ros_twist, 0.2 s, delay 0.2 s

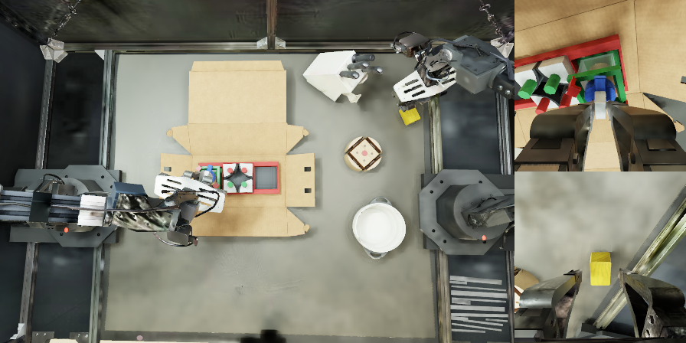R 259 -350 52, -13 -6 -99, 40 -92 1, 44. L 70 151 79, 36 -11 -93, 23 97 -3, 10. Camera 4 4 860, 10 3 -99, 2 -100 -3

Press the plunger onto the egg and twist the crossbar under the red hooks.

right_twist: {linear: {x: 0.000, y: 0.000, z: 0.000}, angular: {x: 0.00, y: 0.00, z: 0.00}}
right_gripper: {position: 0.044}
left_twist: {linear: {x: -0.003, y: 0.000, z: 0.001}, angular: {x: 0.00, y: 0.03, z: 0.59}}
left_gripper: {position: 0.000}
